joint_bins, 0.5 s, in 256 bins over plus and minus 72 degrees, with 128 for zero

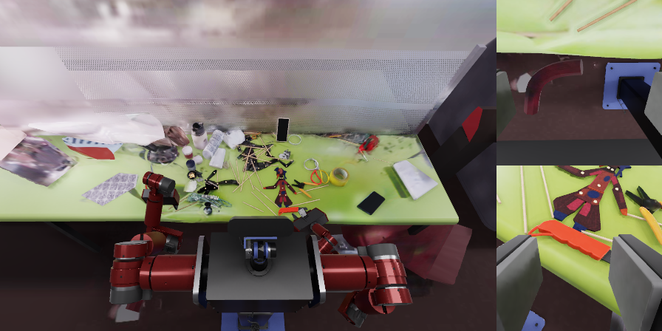R joints 94 -88 40 119 -18 -76 -165, 349 -223 116, 70 29 -66, 49 -86 15, 39. L joints -114 -90 105 -117 -10 139 -22, 381 431 139, 3 -2 -100, 0 -100 2, 78. Camera -191 32 1314, 57 0 -82, 0 -100 0

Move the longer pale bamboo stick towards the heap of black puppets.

161 119 121 93 165 128 133 80 128 128 128 128 128 128 128 254
